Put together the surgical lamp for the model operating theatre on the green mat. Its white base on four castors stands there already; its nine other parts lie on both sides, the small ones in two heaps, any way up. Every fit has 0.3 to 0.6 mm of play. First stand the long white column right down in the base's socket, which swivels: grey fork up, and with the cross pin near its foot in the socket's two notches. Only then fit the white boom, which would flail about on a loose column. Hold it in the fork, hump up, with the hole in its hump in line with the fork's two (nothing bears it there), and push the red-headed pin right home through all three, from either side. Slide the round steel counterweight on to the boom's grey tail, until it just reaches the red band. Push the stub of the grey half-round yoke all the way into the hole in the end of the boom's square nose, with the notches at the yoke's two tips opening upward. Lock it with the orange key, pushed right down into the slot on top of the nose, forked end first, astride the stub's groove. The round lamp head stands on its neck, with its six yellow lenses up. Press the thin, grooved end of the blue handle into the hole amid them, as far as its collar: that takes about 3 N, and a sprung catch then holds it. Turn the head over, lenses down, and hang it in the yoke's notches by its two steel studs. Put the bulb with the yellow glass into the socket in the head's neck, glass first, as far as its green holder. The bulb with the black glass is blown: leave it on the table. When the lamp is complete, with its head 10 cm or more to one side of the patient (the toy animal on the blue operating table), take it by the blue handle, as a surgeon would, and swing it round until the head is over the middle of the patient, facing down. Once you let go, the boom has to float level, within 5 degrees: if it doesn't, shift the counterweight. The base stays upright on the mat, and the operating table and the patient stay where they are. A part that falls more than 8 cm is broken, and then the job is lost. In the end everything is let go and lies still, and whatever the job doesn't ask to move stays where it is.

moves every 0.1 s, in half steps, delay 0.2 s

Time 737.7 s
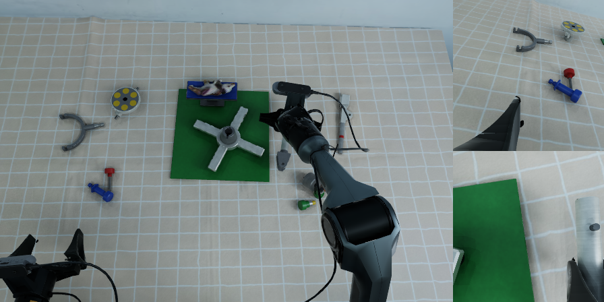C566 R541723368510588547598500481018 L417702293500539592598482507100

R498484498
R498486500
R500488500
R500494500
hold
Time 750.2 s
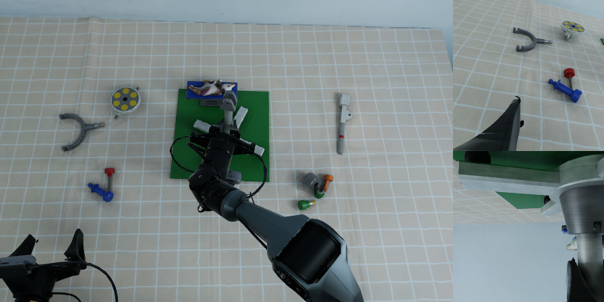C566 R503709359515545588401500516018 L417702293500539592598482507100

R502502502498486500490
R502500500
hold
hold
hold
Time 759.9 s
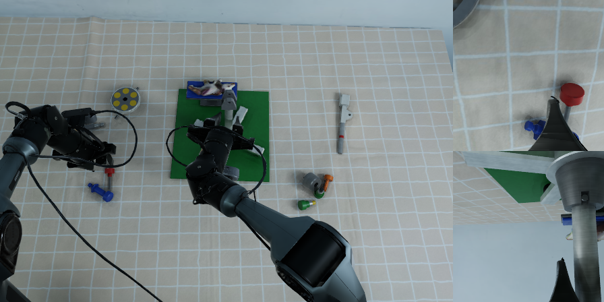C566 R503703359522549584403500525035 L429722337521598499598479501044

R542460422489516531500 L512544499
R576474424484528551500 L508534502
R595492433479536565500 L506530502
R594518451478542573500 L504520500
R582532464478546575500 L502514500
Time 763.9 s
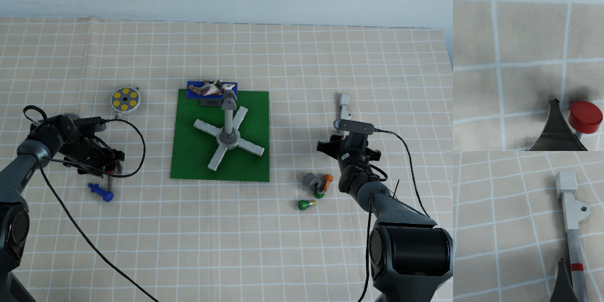C566 R575724358513565575598501482035 L432731336521598499598479501044

L498500500500500502460
L498498502500500502471
L496498502500500502478
L496484500500500502478
L496468500500500500478
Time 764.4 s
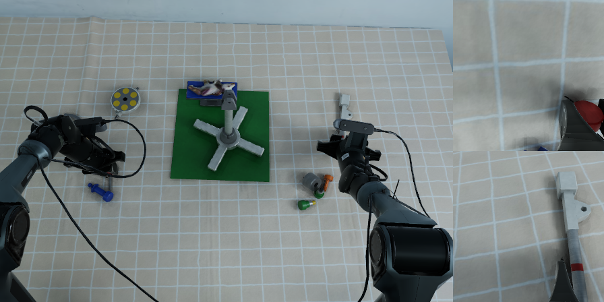C566 R575724358513565575598501482035 L432731336521598499598479500023

L498446500
L498430500
L498446498
L496468498
L496488498
L496492498
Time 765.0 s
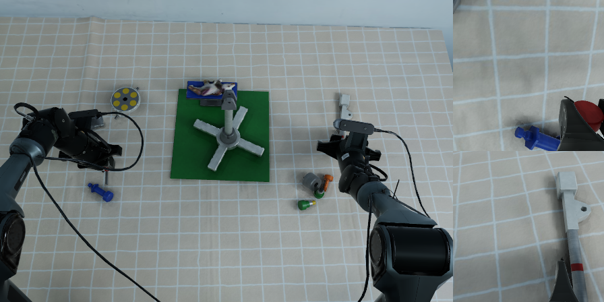C566 R575724358513565575598501482035 L432722337521598500598479500023

L496492498
L496492498
L496494500
L498496500
hold
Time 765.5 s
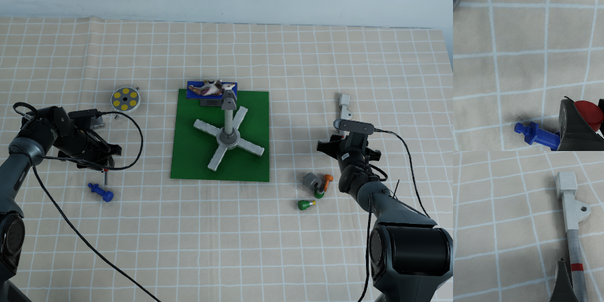C566 R575724358513565575598501482035 L432722336521598499598479500023

hold
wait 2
R503508514
R503516524
R505520530500498498500
R503514524
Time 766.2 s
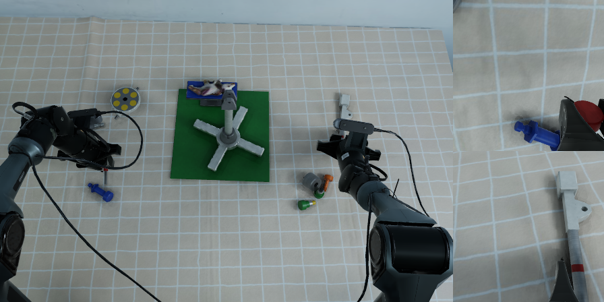C566 R576726360513565575598501482035 L432721336521598499598479500023

R503510522
R503508518
R503508518
R503504514
R503504514
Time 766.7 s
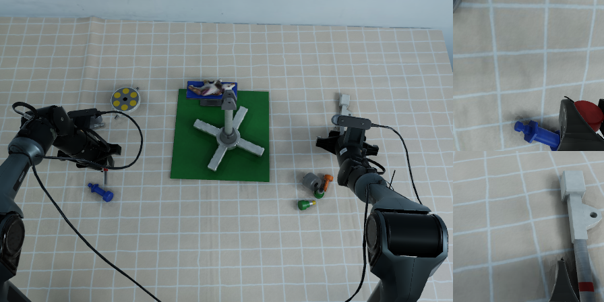C566 R576728363513565575599500483035 L432721336521598499598479500023

R503504514
R503506516
R502504510
R500502506
R500498504
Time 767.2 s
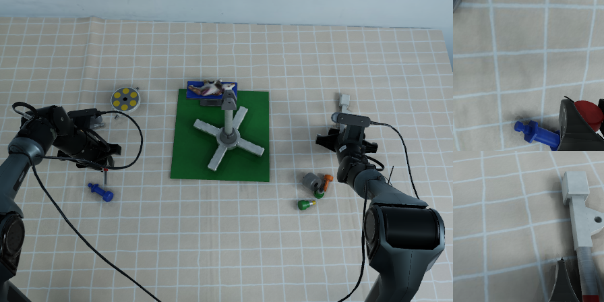C566 R577730366513565575599500483035 L432721336521598499598479500023

R500498504
R500496504
R500496502
R500498502
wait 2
R498498500502500500464
R496500500502500500464
R496500500500500500479
R496502498500500500490
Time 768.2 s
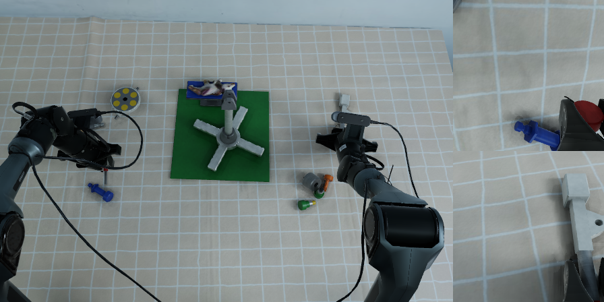C566 R577730366513564575598501483011 L432721336521598499598479500023

R496486498500500500490
R496470496498500500490
R496450496
R494432496
R492446498
R492468500
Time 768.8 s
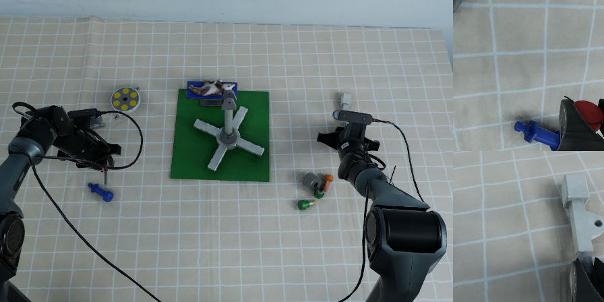C566 R578725366514565575598500482011 L432721336521598499598479500023

R492486498
R490492498
R492490500
R492490500
R492492500
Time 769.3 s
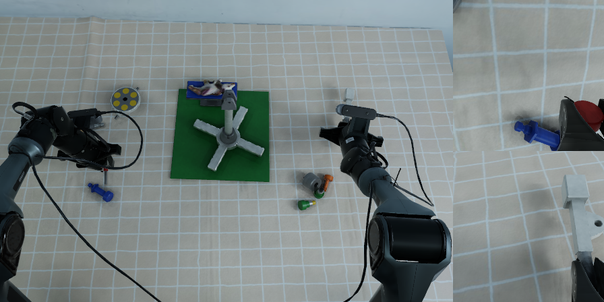C566 R578722366514565575598500482011 L432721336521598499598479500023

R496494500
R496496500
hold
hold
hold
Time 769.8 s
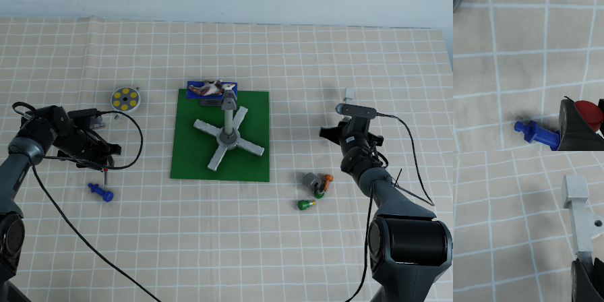C566 R577721366513565575598500482011 L432721336521598499598479500023

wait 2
R496484508506492490490 L493500512510508509490
R493468518511484479490 L485502527519514517490
R481440531520470463490 L474500547535528526490
R472416543530458448490 L471496563548538534490
R458400546537452440490 L478484573556548537490
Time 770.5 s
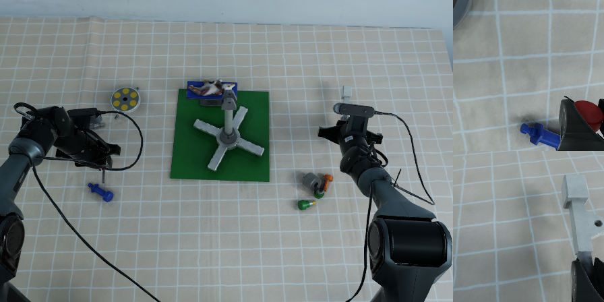C566 R575718367512562578599494489011 L430722339514599505599486494023

R448392547539450438490 L484474579558552539490
R436390539541448438490 L500460580558554539490
R427390532543448438490 L510452580558556539490
R417390522545448440490 L528444575558560535490
R409394512545446442490 L539438568558562533490
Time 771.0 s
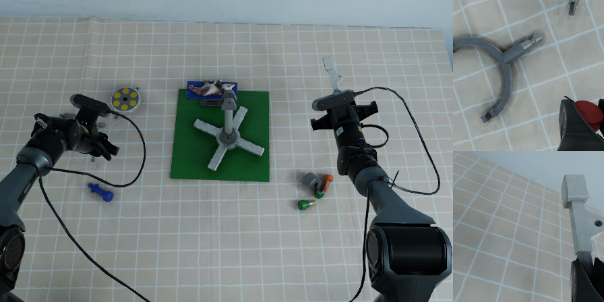C566 R565699376502538592587454517011 L426718352497592539590520461023

R400398501545446444490 L555432559556564531490
R394400493545446444490 L567428553556564531490
R387408480547446446490 L582426540556566529490
R384414470547444448490 L592424530553568527490
R382424456548444450490 L605424515553570525490
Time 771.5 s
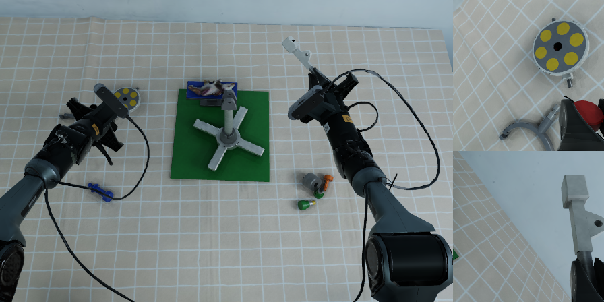C566 R544678376473513595549416525011 L436706364504569572556558441023

R379430446548442450490 L612424503551570524490
R381442434546442452490 L619428484551570520490
R386450427546444454490 L625430472551572520490
R409480432536454464490 L628436454549574518490
R429504441527462475490 L629438440547574516490
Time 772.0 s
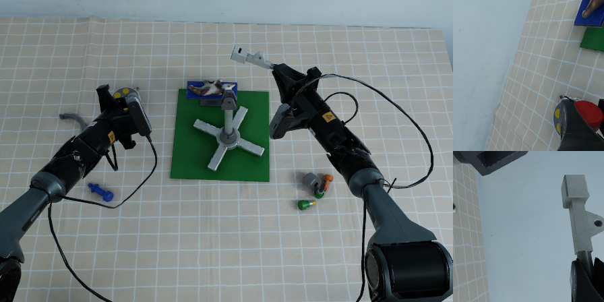C566 R521666366439501580509401508011 L456693364533546583517583447023

R456524458515476487490 L624446424545574512490
R475540471506486494490 L620450412543572510490
R487538483500494498490 L611458400538570508490
R494528492 L605462391536570508490
R498518498 L593470389534566504490
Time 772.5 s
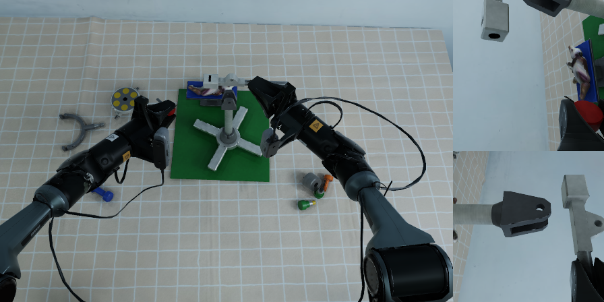C566 R513668359429499571498400497011 L477684351564530571490594469023

R500514500496498504490 L581476390530562503490
R500514500494498504490 L570482422522550501490
R500514500494498504490 L566484453514542499490
R500512500496498504490 L558488489508530498490
R500508500 L551494512502522498490
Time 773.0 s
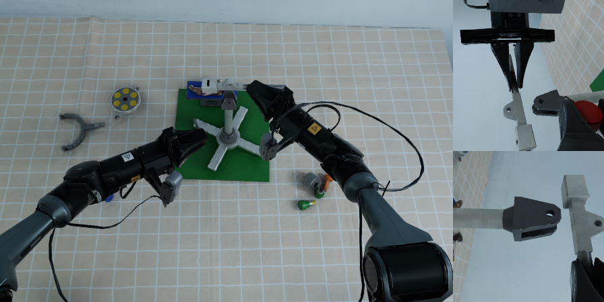C566 R513669358429499570498400497011 L492680335586522546478597493023

R500504500 L535498512498514496490
L522500505498508496490
L514500497498506496490
L510500496
L510498498
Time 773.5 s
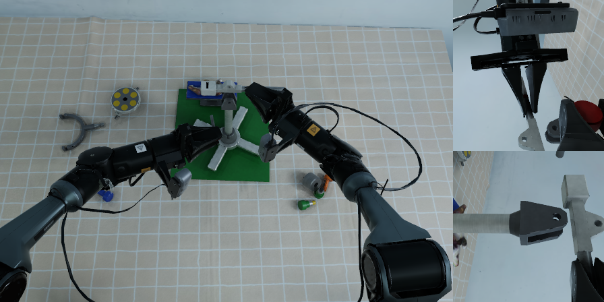C566 R512670358428499569500400498011 L498679336589522539478597497023

L510498498
L508498498
L506498498
hold
hold
